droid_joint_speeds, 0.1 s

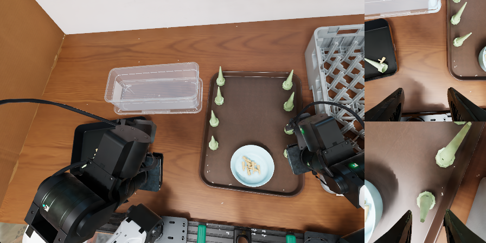R joints 30 66 33 -30 3 7, 235 -139 82, 42 15 -89, 34 -94 0, 32. L joints -29 45 64 -83 -12 -23, 150 206 249, 50 -3 -87, -6 -100 0, 43. Camera 40 24 754, 37 22 -91, 10 -98 -19

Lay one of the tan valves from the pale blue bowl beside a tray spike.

[0.31, 0.12, 1.17, -1.35, 0.04, 0.34, 0.65, 0.00, 0.00, 0.00, 0.00, 0.01, 0.00, 0.53]
